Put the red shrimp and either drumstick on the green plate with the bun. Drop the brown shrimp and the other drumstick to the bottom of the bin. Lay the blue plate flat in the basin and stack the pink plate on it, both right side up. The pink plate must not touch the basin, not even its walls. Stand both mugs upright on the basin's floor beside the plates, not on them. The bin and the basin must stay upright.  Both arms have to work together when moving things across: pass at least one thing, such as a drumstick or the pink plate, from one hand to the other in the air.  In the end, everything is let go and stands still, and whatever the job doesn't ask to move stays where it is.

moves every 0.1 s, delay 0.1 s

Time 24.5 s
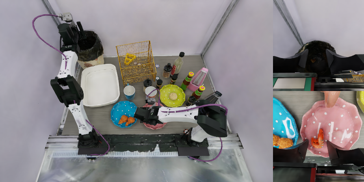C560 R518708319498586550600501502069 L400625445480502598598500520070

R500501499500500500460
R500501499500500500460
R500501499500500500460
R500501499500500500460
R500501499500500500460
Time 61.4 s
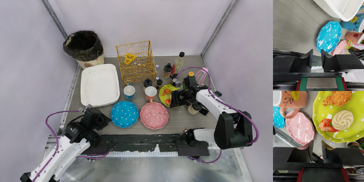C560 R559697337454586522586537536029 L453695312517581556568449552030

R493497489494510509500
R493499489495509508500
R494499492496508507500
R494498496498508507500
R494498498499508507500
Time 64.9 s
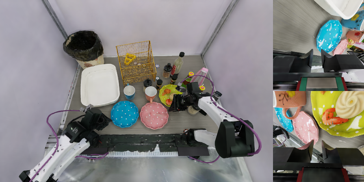C560 R556699331447581524585551515029 L454695311518581555570450551030

R491520497 L507523510500494499500
R493519500 L507518512501494498500
R495518502500502497500 L508515512502494497500
R495520501500501497500 L507517510502495497500
R496519500499501496500 L506517508501496498500
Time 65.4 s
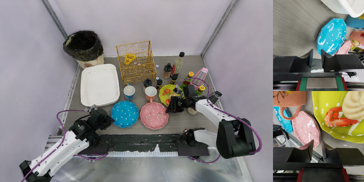C560 R552704330445580525584552515029 L457703313517583554572452551030

R499515500500501496500 L504512507501496497500
R501514501500501496500 L503511506501496498500
R502515500500501497500 L502513505501496498500
R502517499499501497500 L501516503500496498500
R502518498499501496500 L500517502500497499500
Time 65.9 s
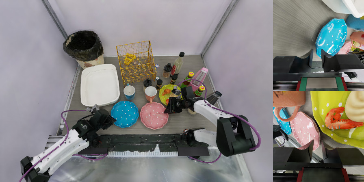C560 R550707331446580526584552515029 L458705315517582555571451551030

R502515499499500496500 L500514502500497498500
R502511499500500496500 L500510502500497498500
R502509499500500497500 L500508501500497499500
R503509498500500497500 L500508501500497499500
R503509498499500496500 L499508500499497499500
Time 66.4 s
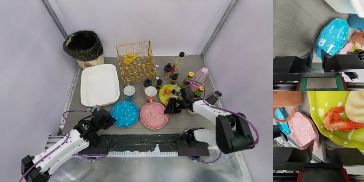C560 R550709331446580526584552515029 L459707315517582555571451551030

R503508497499500496500 L499508501499496499500
R503508498499500496500 L498508500499496499500
R503508498499500496500 L498508500499496499500
R503508497499500496500 L498507501500497499500
R503508497499500497500 L498507501500497499500
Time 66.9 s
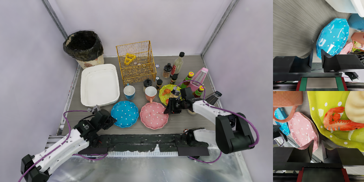C560 R550709331446580526584552515029 L459707315517582555571451551030

R503508497499500497500 L498507501500497499500
R503508497499500497500 L498507501500497499500
R503508497499500497500 L498507501500497499500
R503508497499500497500 L498507501500497499500
R503507497499500497500 L498507501500497499500
R503507498499500497500 L498507501500497499500
R502507497499500497500 L499506500500497499500
R502507497499500497500 L499504501
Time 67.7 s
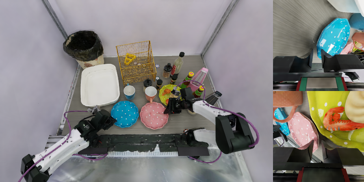C560 R550709331446580526584552515029 L459709315517582555571451551030

R502507497499500497500 L500502501
R503507497498500497500 L499502500
R503506496498500497500 L499502499
R503507496498500497500 L498502499
R503507496498500497500 L498502499
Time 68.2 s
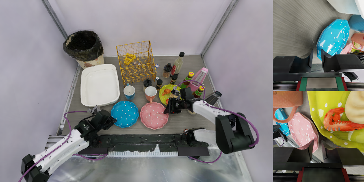C560 R550709331446580527584552515028 L459709315517581556569450552030

R503506496498500497500 L499502499
R503507496498500497500 L499503499
R503506496498500497500 L498503499
R503507496498500497471 L498503499499499500471
R503506496498500497471 L499502499499499500471
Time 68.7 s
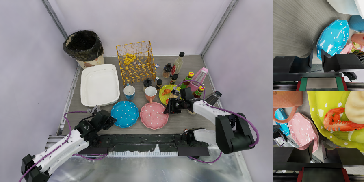C560 R550709331446580527584552514024 L459709315517581556569450552025

R502505496498499498481 L499502499499500500481
R504506496498500497495 L499503498
R504506496498500497495 L499503498
R504505497499500497495 L499503498
R504506496498500497495 L499503498
R504506497498500497495 L499503498
R504506497498500497495 L499503498
R504506496498500497495 L499503498
R504506496498500497495 L499503498
R504506496498500497495 L499503498
R504505497498500497495 L499503498
R504506496498500497495 L499503498
R504506497498500497495 L499503498
R504506497498500497495 L499503498
R504505497499500497495 L499503498
R504506496498500497495 L499502498
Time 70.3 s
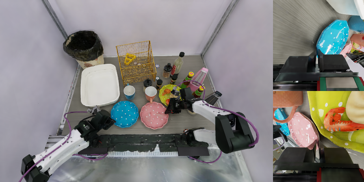C560 R550709331446580526584552515006 L459709316517581556569449552005

R504506497498500497495 L499502498
R504506497499500497495 L499502497
R504506497498500497495 L499502498
R504506497498500497495 L499502498
R504506496498500497495 L499502498
R504505497498500497495 L499502497
R504506496498500497495 L499502497
R504506497498500497495 L499502498
R504506497498500497495 L499502498
R504506496498500497495 L499502498
R504506496498500497495 L499502498
R504506496498500497495 L499502497
R504506497498500497495 L499502498
R508504489498500497495 L501501494
R513502482498500497495 L503499490
R517501474498500497495 L505497486
R520500468498499496495 L506496484
R519499465497498497495 L505494483
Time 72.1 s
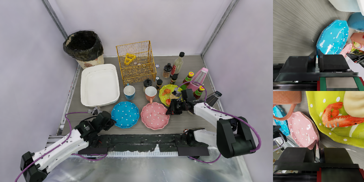C560 R552709329447580528585552514005 L460709314517581557569449551005

R517498466497497498495 L504492484498497500496
R512498474497496499495 L502478489498497500496
R506498481497496500495 L500464494498496500496
R501499487497495501495 L499450499499496499496
R499498489498496501495 L502440503502496497496
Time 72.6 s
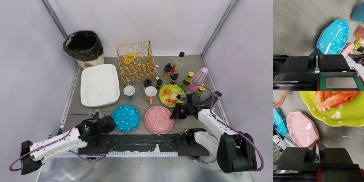C560 R558709322450582528586549513005 L461706308515584553573454551005

R498498491498496501495 L506434506503496494496
R498498491498497501495 L509444508505496492496
R498484492498497501495 L512433510506496490496
R499471492498497501495 L513422510506496489496
R499471493498497501495 L513430510506496490496
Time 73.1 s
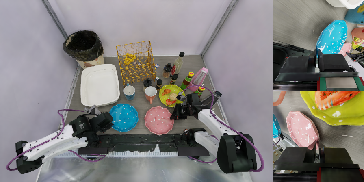C560 R558709320450582527587548512005 L458692307509586550575461553005

R493452498500497502495 L510426519508493488496
R487437501501497504495 L503429524507490489496
R481427504501496506495 L495436529507487491496
R476426505501497507495 L497441532509488490496
R474434500499498507495 L499454530509492490496
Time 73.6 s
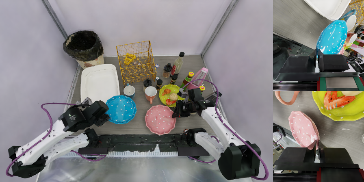C560 R558697320453584526588545515006 L457674311506586550569460561005

R467447496496498507495 L497461532509491491496
R462455497495498507495 L495460538510489491496
R456469501496498508495 L495460545513488491496
R453478506498499508495 L495459550515487490496
R452487510500500509495 L495459554517487490496
